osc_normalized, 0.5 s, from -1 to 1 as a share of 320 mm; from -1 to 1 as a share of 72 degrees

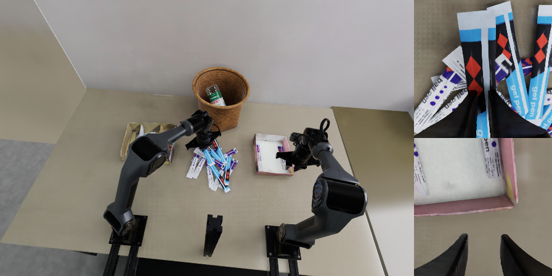R 273 -333 129, -1 0 -100, -13 -99 0, 28. L 362 40 79, 8 -2 -100, 50 -86 6, 9. Camera -153 4 926, 56 2 -83, 8 -100 3

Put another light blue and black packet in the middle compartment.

[0.000, 0.000, 0.000, 0.000, 0.000, 0.000, 0.45, 0.002, -0.002, 0.034, -0.005, -0.007, 0.000, 1.00]
